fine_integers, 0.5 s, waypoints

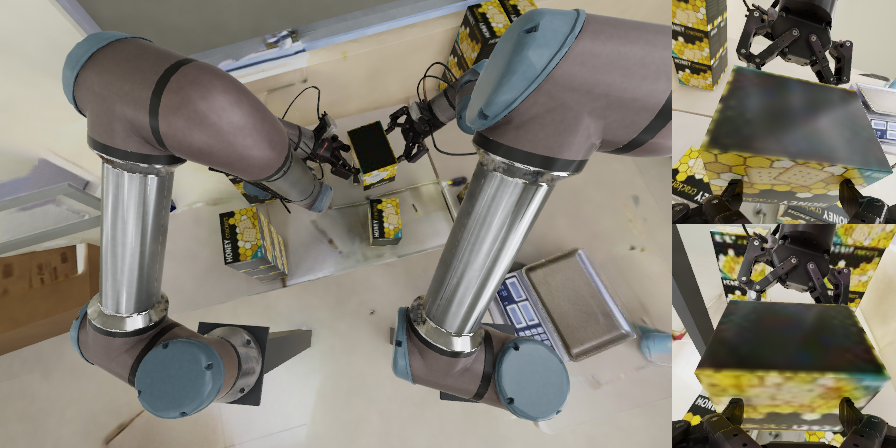R 564 -120 339, -17 67 -73, 95 30 5, 88. L 529 -21 333, 6 -73 -68, -93 -28 22, 88. Camera 83 1 1175, 29 4 -96, -1 -100 -4
56441,-12041,33888,-14525,-20186,-6355,8760,52943,-2114,33316,20119,-13516,6580,8760

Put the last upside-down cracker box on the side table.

57460,-15128,31800,-14485,-20101,-6360,8760,54299,-6223,31427,20103,-13698,6578,8760
